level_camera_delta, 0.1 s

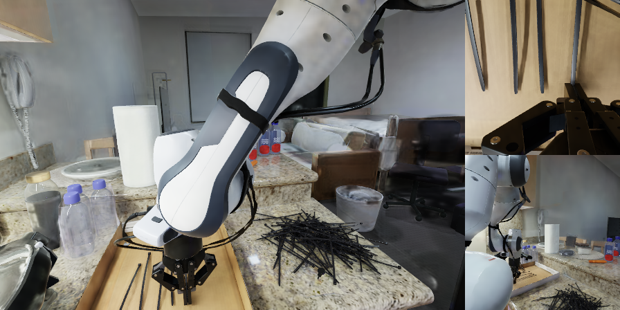R -102 404 386, 0 100 -3, 97 1 25, 4. Camera 426, 0 25 97, 100 2 0

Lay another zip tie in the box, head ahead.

R501498500500500500496
